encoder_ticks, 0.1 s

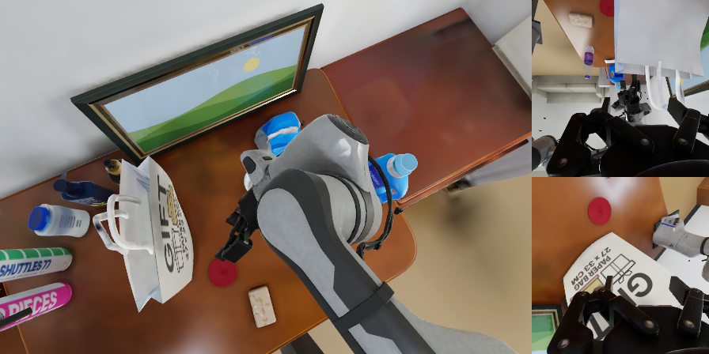R joints -11 15 37 -104 30 100 -56, 443 49 301, -47 47 -75, -79 17 59, 86. L joints -7 -74 31 -160 -23 112 72, 295 281 445, 42 -72 -56, 86 51 0, 88. Camera 448 35 904, 22 -10 -97, 5 -99 12
1925,2221,2470,862,2394,3186,1415,86,1970,1211,2399,226,1781,3319,2870,88

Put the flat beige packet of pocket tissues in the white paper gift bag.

1960,2129,2456,717,2309,3250,1620,86,1970,1211,2399,226,1781,3319,2870,89
